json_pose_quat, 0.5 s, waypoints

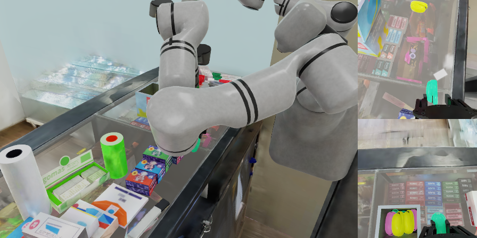R 479 -76 131, 35 0 -94, -1 -100 0, 21. L 272 140 63, 7 -33 -94, -98 -20 0, 41. Camera 9 683 463, 42 -75 -51, -87 -49 0
{"right": {"position": [0.479, -0.076, 0.131], "rotation": [0.001, -0.984, 0.006, -0.176], "gripper": 0.021}, "left": {"position": [0.272, 0.140, 0.063], "rotation": [0.110, 0.764, -0.622, 0.132], "gripper": 0.041}}

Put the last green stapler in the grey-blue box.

{"right": {"position": [0.486, -0.031, 0.125], "rotation": [0.063, -0.982, 0.018, -0.175], "gripper": 0.010}, "left": {"position": [0.277, 0.124, 0.033], "rotation": [0.110, 0.751, -0.637, 0.129], "gripper": 0.042}}
